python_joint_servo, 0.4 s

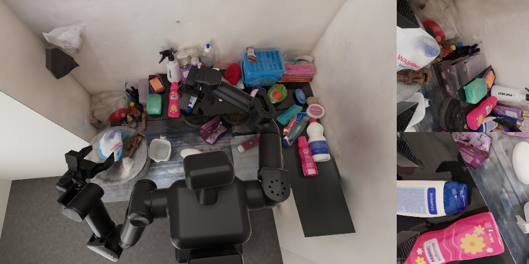R joints -87 -12 80 -67 17 -11 86, 552 33 328, 18 7 -98, 42 90 14, 92. L joints 25 26 75 -152 7 74 -86, 270 448 423, 77 -28 -58, -36 -93 -3, 103. Camera -34 20 1391, 34 -1 -94, -8 -100 -2
right.servo_j([-1.515, -0.212, 1.389, -1.175, 0.304, -0.188, 1.496])
right.gripper.move(0.092)
left.servo_j([0.445, 0.446, 1.316, -2.648, 0.120, 1.285, -1.501])
left.gripper.move(0.103)

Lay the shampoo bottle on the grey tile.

right.servo_j([-1.500, -0.200, 1.438, -1.152, 0.314, -0.185, 1.434])
right.gripper.move(0.088)
